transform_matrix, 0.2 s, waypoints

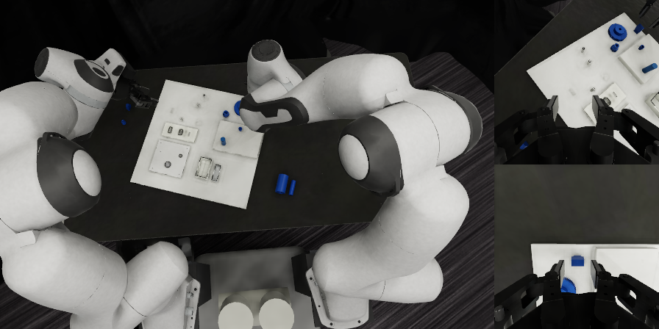R 508 -72 67, -1 1 -100, -95 31 1, 36. L 563 271 137, 15 -50 -85, -83 -54 16, 46. Camera 20 7 1091, 30 -2 -95, -9 -100 -1
right matrix: -0.308 -0.951 -0.013 0.508 -0.951 0.308 0.005 -0.072 -0.001 0.014 -1.000 0.067; gripper: 0.036
left matrix: 0.540 -0.828 0.155 0.563 -0.680 -0.537 -0.500 0.271 0.497 0.165 -0.852 0.137; gripper: 0.046

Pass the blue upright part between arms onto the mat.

right matrix: -0.309 -0.951 -0.014 0.509 -0.951 0.309 0.005 -0.072 -0.001 0.015 -1.000 0.065
left matrix: 0.540 -0.827 0.154 0.563 -0.679 -0.537 -0.501 0.271 0.497 0.166 -0.852 0.136
